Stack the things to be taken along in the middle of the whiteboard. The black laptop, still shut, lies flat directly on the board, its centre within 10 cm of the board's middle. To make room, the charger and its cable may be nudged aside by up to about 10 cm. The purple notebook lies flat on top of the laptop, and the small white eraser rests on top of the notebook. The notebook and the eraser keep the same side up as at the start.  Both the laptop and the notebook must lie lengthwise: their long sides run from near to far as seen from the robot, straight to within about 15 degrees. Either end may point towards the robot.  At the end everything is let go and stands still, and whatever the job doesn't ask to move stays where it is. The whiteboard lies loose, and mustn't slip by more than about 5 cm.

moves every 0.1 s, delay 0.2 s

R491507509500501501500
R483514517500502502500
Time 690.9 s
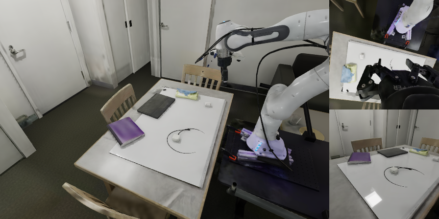C537 R593635492518598489482492402088e675553429

R474522526499503503500
R470526530499504503500
R466527532498504503500
R472518525497502502500
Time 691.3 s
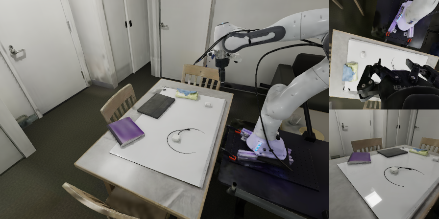C537 R589639496515598490481493402088e672551431

R470516526497502502500
R468516527497502503500
R464518531498502504500
R471515525498501503500
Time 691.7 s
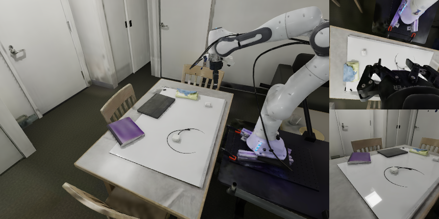C537 R583646503513598489477492403088e663549437

R470517526498501503500
R468518528498502503500
R464520531498502504500
R470516526498501503500
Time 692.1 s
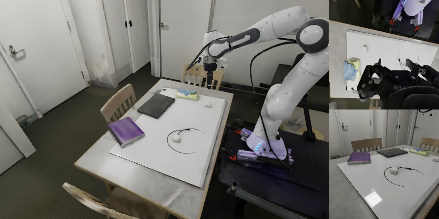C537 R574653511510599488474491404088e651547443

R470517528498501503500
R468518530498502504500
R464520533498502504500
R471516528499501503500
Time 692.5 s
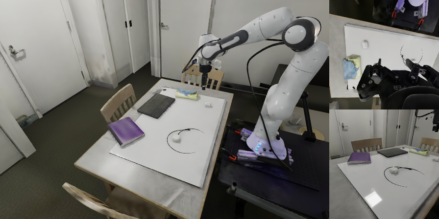C537 R567659518507599486471489405088e641548448

R470518529499501503500
R467520530499501504500
R464522533499502504500
R471517529499501503500
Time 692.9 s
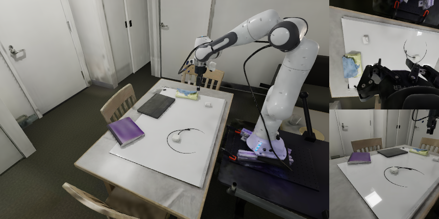C537 R560664525504599486469488406088e631550454

R471519531499501503500
R469520533499502504500
R466522536499502505500
R473518531499501504500
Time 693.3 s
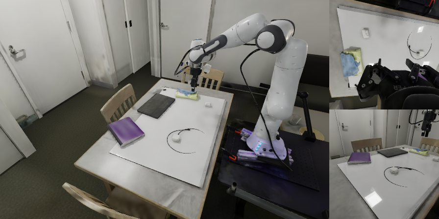C537 R553670531502599485467487406088e623554458

R471519532499501504500
R468520533499502504500
R464522535499502505500
R470518529499501504500
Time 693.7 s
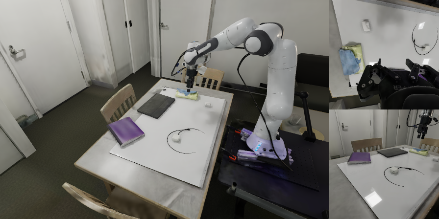C537 R547676538499599485465485408088e614559463

R469520530499501504500
R466521532499502505500
R463522535499502505500
R469518530499501505500
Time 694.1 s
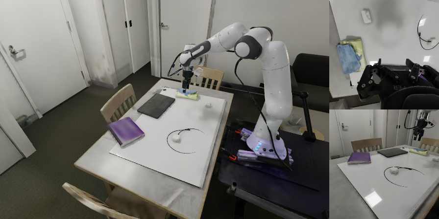C537 R539682546496599484462484409088e606566469

R468520531499501505500
R466521532498501505500
R463522535498502505500
R469518529498501505500
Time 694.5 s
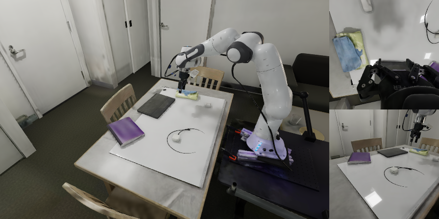C537 R533688553493599485460483410088e601573474

R469520528498501504500
R467520529497502505500
R463521532497502505500
R469517527497502504500
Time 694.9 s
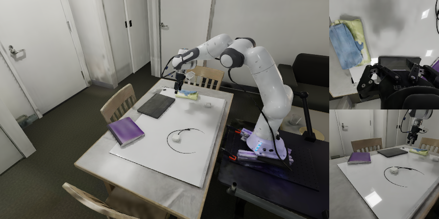C537 R525695562489598485459482411088e596583481

R468519528497503504500
R466520529497504504500
R462521532497505505500
R469517527498504504500
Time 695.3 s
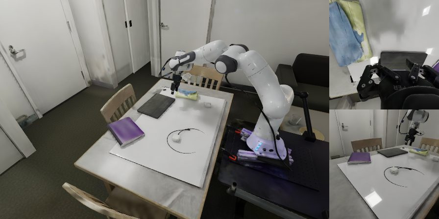C537 R518701569487598485458480411088e593595488

R472521524498503504500
R475525521498503504500
R479527515498503504500
R483530511498503503500
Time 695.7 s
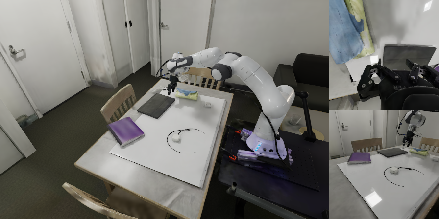C537 R512707575485598485457479412088e591607493

R488521507498502503500
R489517504498502503500
R491513502498502503500
R491510501498502503500
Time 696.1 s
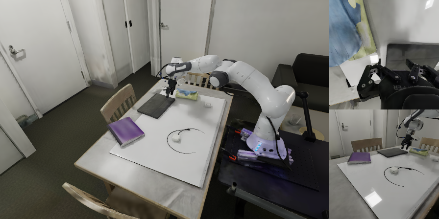C537 R509717577484597485456479413088e591619496

R490506498498502502500
R489503496498502502500
R488500494498502502500
R489498493499502502500
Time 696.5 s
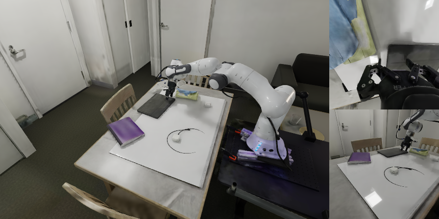C537 R508720577483597484456478413088e591623496

R489497492
R489497491
R490497491
R493497493
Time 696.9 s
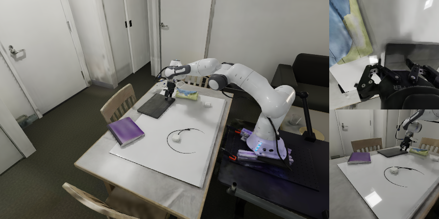C537 R506720575483597484457478413088e590623496

R496497495499502502500
R497497496498502502500
R498497496498502501500
R498497496498502501500
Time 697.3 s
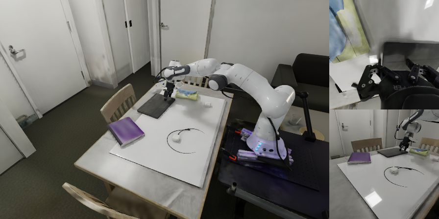C537 R505721574483597484457478413088e590623495

R498497496498502501500
R498497496498502501500
R498497496498502501500
R498497496
R499497497
R500497497
R501497498
R501497498
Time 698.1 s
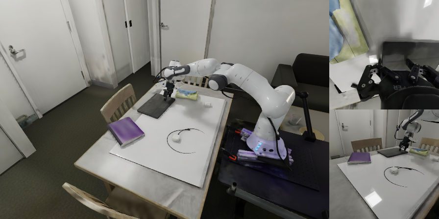C537 R504720573482597484456477413088e590623495

R501497499
R501497499
R502498499
R502497499
R502498499
R502498499
R502498500
R501498500
R501498500
R501498500
R501498500
R501498500
R501498500
R501498500
R502498500
R499498495
R496498490500498500500
R495499483500499500500
R495499477
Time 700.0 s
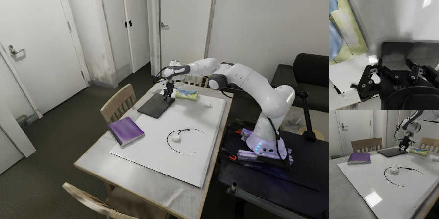C537 R504720573481597483455476414088e589622495

R496499470500501500500
R498499464499503500500
R499498459498504500500
R501498456498505500500
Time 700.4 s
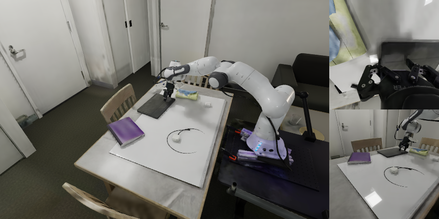C537 R504720571481597486453478414088e589616493

R502498455497506500500
R502497455497507500500
R502497456497507500500
R502497457498507500500
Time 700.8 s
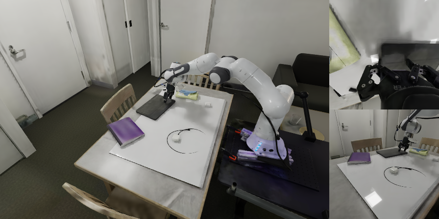C537 R505720564480597487449478417088e587607489

R502497457498507500500
R501497458498507500500
R501497458498507500500
R500497460498507500500
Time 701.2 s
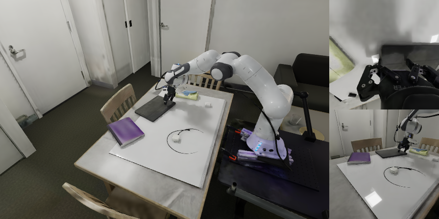C537 R506720557479597488443478421088e587600484

R499496460498507500500
R498496461498507501500
R497496462499507501500
R496496462499507501500
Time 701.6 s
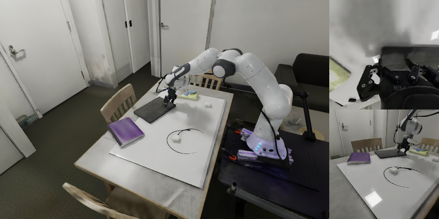C537 R507720550479597489438478425088e587595481

R495496462499507500500
R494496461499507500500
R493495462499507501500
R492495463499507501500
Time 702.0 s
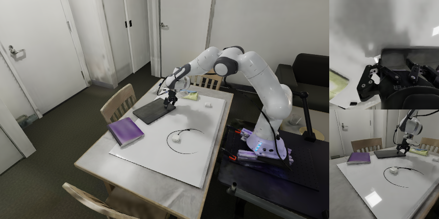C537 R508720543478597490433478429088e587590477

R498495479499505501500
R504495495499503501500
R505487503
R506479507
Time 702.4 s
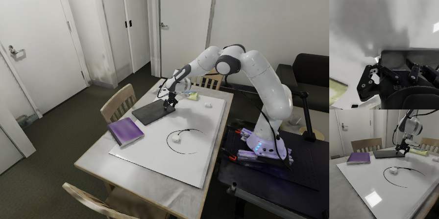C537 R508720536478597491428478434088e587586473

R505465508
R505455508
R505463507
R505475505
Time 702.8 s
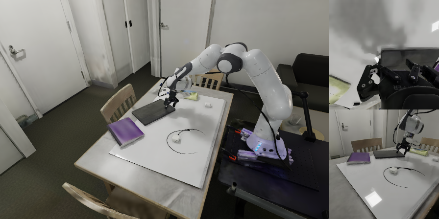C537 R509715537476597491428476435088e588584472

R506489504
R506498505502499498500
R505500506502499497500
R503499507502499498500
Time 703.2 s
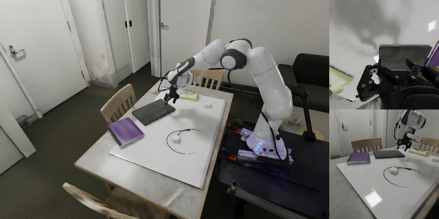C537 R509708536475596489428474436088e591579471

R502498507502499498500
R502498508502499498500
R502498508502499498500
R502498508502499498500
R502498508502499498500
R502498508502499498500
R501498507
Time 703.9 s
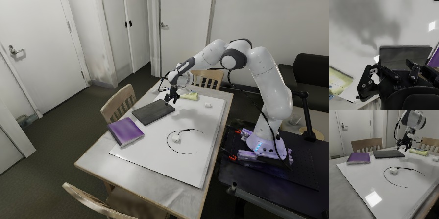C537 R510708536475596489428474435088e592579471

R499498505
R498498503
R497499502
R498500501
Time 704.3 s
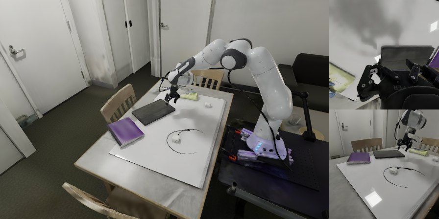C537 R511708538477597491428476435088e592579471

R498501501
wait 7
R500502501
R491501505502493504500
R482501508503485507500
R474500511504479511500
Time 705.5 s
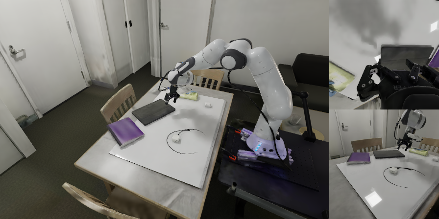C537 R510707538476597491428476434088e591580471

R469502514504475514500
R467503516504474515500
R465503518504474516500
R460502520503474517500
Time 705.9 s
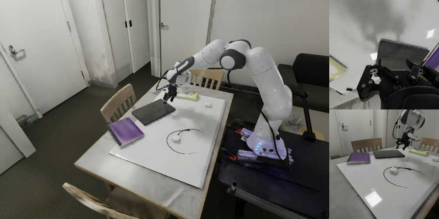C537 R504706540472595490443475421088e591581474

R455501521503474517500
R451501525503475517500
R448501528503476517500
R456503524502481515500
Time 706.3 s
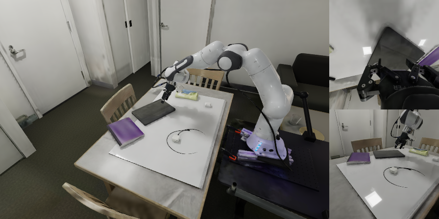C537 R494705545463592485471473408088e591589481

R455503525502481515500
R453503527503480515500
R459502524503483513500
R462508525503484512500
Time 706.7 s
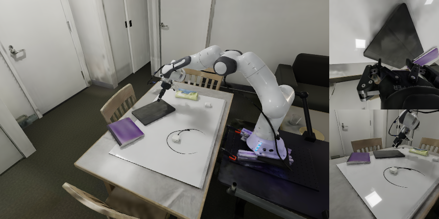C537 R483705550457588478492473404088e589601488

R465515524503485512500
R472523521503488510500
R479528518502493509500
R486525515502496508500
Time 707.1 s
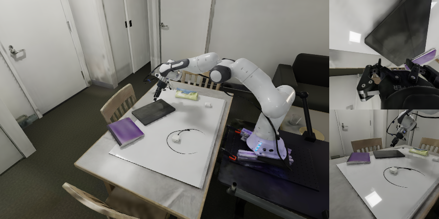C537 R475707554455585473507474404088e588616491

R490520511502498507500
R493514509501498506500
R495509508501498506500
R496507507501498506500e503520502
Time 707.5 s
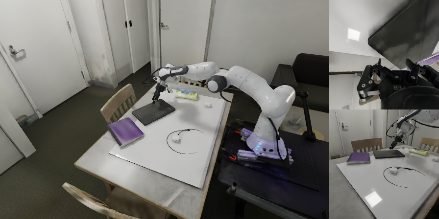C537 R473716555454585473509475404088e587630492

R497505506501498505500
R499502504501499505500
R500501501501499505500
R502500499501499505500
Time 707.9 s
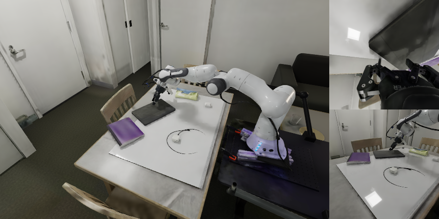C537 R473718556454585473510475404088e587633492

R503499498500499505500
R502496497500499505500
R501496497499499505500
R500496498499499505500
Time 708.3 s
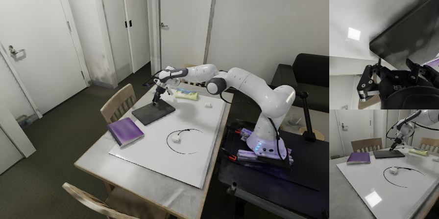C537 R474719556454585474511476403088e587632492

R500496499499500505500
R499496499499500505500
R499496499500500505500
R499496500500500505500
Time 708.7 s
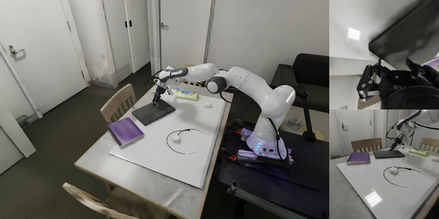C537 R474719555454585474511476404088e587630492

R499496500500500505500
R499496500499499505500
R499496500499499505500
R498496500499499505500
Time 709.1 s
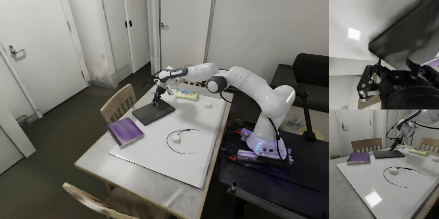C537 R474719555454585474510476403088e587630492

R498496500499499505500
R498496500499499505500
R498496500499499505500
R498496500499499505500
R499496500500500504500
R500496501500500503500
R500497500
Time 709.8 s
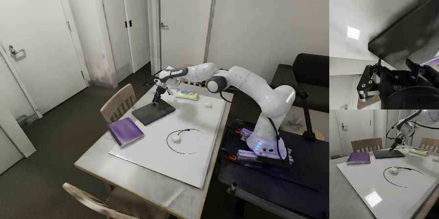C537 R474719555452584473512476404088e587629493

R500496500
R499497500
R499497500
R500498500
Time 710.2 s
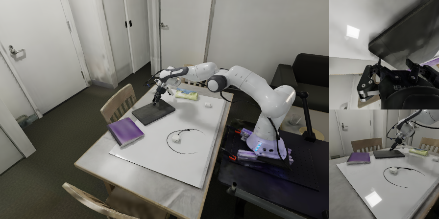C537 R474719555452583473512476404088e587628493

R500498500
R505499497
R509499494500501501500
R515500491499503500500
R521502489497504498500
R526501489495505496500
R530500487493507494500
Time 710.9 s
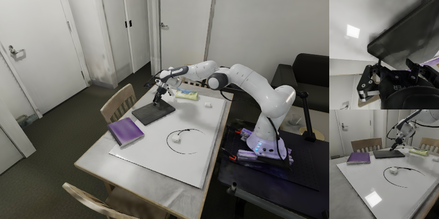C537 R475719554450582474510476404088e588623493

R533500486492508493500
R535499486491509492500
R537500485490510491500
R537500484489511491500
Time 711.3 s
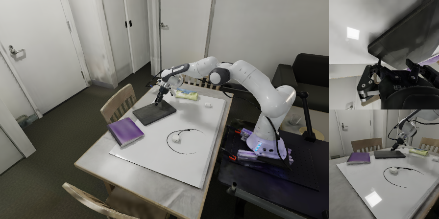C537 R480718553450582473504471404088e589616493

R537500483490512491500
R537501482490512492500
R537501481491511492500
R537502480492511492500
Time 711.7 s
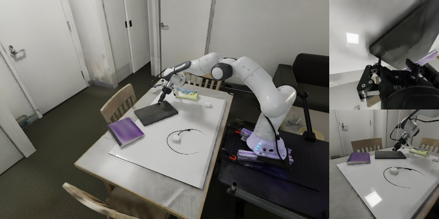C537 R486717551450582471495464407088e591608493

R536502480493511493500
R536503479495511494500
R535503477496511495500
R535503476496511496500
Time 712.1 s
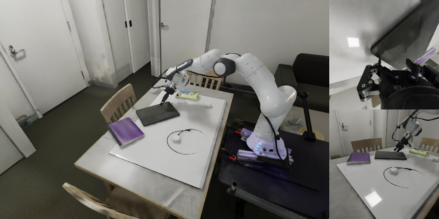C537 R492716549450582472487461409088e593602493

R535502474497510496500
R535502473497510496500
R534502473497509497500
R533501474498509498500
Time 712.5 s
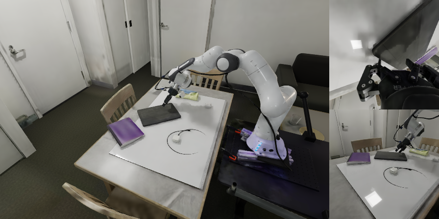C537 R498717545448582476476459412088e596594490

R532501473498508498500
R532502472498508498500
R500500500500500500500
R500500500
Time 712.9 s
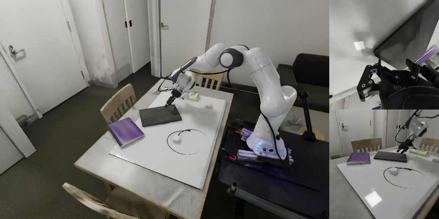C537 R503717542447582480469459414088e598589489

R498500501
R498501501
R498501501
R498501501
R498501501
R498501501
R498501501
R497500502
